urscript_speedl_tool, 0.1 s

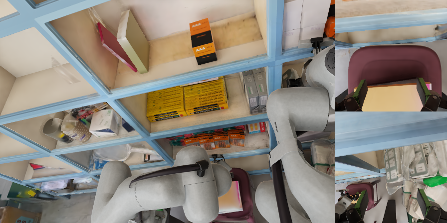R 215 722 484, 4 88 48, 99 3 -13, 87. L -167 1331 421, 1 94 34, 100 1 -5, 88. Camera 1006, -28 79 54, 94 33 0

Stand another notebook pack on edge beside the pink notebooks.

speedl(in_tool([0.000, 0.000, 0.000, 0.00, 0.00, 0.00]), a=5) # right
rq_move(0) # right
speedl(in_tool([-0.022, 0.002, 0.060, 0.00, 0.00, 0.00]), a=5) # left
rq_move(0) # left
